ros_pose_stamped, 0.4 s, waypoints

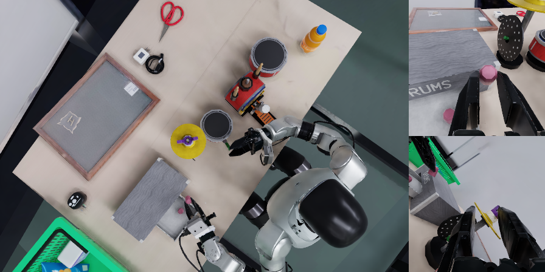R 242 49 169, 26 92 28, 43 -37 82, 28. L 206 260 124, 94 -19 -30, -16 -98 11, 18. Camera 257 149 1194, 7 -6 -100, -66 -75 0
right_pose: {position: {x: 0.2421, y: 0.0494, z: 0.1686}, orientation: {x: -0.237, y: -0.551, z: -0.794, w: 0.104}}
right_gripper: {position: 0.0279}
left_pose: {position: {x: 0.2063, y: 0.2602, z: 0.1238}, orientation: {x: 0.805, y: -0.032, z: 0.585, w: 0.094}}
left_gripper: {position: 0.0183}

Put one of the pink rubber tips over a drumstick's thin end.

right_pose: {position: {x: 0.2380, y: 0.0537, z: 0.1707}, orientation: {x: -0.228, y: -0.547, z: -0.797, w: 0.113}}
right_gripper: {position: 0.0285}
left_pose: {position: {x: 0.2285, y: 0.1514, z: 0.1688}, orientation: {x: 0.652, y: -0.161, z: 0.706, w: 0.227}}
left_gripper: {position: 0.0000}
